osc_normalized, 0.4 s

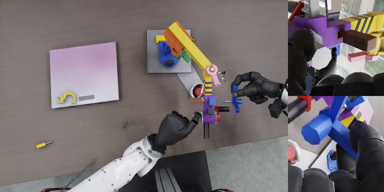R 390 -228 258, 24 97 4, -32 4 95, 7, tips 18 -133 189, 17 -155 186, -2 -123 118, 10 -123 107, 23 -120 99. L 327 -113 217, 13 -96 -23, 68 -8 73, 17, tips -17 127 194, -18 154 192, -27 122 117, -12 121 111, 6 120 104. Camera 347 50 1167, 8 -1 -100, -16 -99 0

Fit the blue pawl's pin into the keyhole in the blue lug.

[0.013, 0.071, 0.002, 0.000, 0.000, 0.000, 1.00, 0.000, 0.000, 0.000, 0.000, 0.000, 0.000, 0.000, 0.000, 0.000, 0.000, 0.000, 0.000, 0.000, 0.000, 0.000, 0.000, 0.000, 0.000, 0.000, 0.000, 0.000, 1.00, 0.000, 0.000, 0.000, 0.000, 0.000, 0.000, 0.000, 0.000, 0.000, 0.000, 0.000, 0.000, 0.000, 0.000, 0.000]
